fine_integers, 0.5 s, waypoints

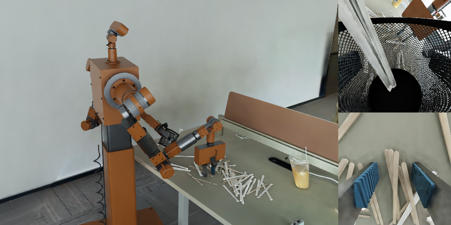R 417 -220 13, 0 0 -100, -99 -11 0, 42. L 311 56 113, 42 -81 -41, -51 -58 63, 88. Base. Camera -349 -1537 895, 36 87 -34, 92 -38 0
41744,-21971,1321,-23361,20988,-18,4213,31063,5631,11276,20586,-3395,8168,8767,0,0,0

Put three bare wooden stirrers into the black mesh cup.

41541,-21980,1303,-23365,21011,66,4182,31035,5641,11273,20587,-3390,8155,7416,0,1,3
